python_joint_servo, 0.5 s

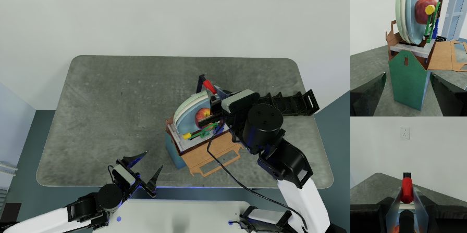R joints 43 81 119 -50 15 2, 316 -89 505, 87 44 -23, 46 -89 1, 18. L joints -70 38 39 -13 -30 -5, 179 82 280, 76 -62 -21, -63 -77 0, 69. Camera 15 13 959, 44 -1 -90, 2 -100 2
right.servo_j([0.758, 1.411, 2.070, -0.869, 0.261, 0.034])
right.gripper.move(0.018)
left.servo_j([-1.228, 0.671, 0.673, -0.233, -0.526, -0.092])
left.gripper.move(0.069)

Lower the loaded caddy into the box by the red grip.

right.servo_j([0.757, 1.301, 1.807, -0.702, 0.263, 0.033])
right.gripper.move(0.000)
left.gripper.move(0.070)
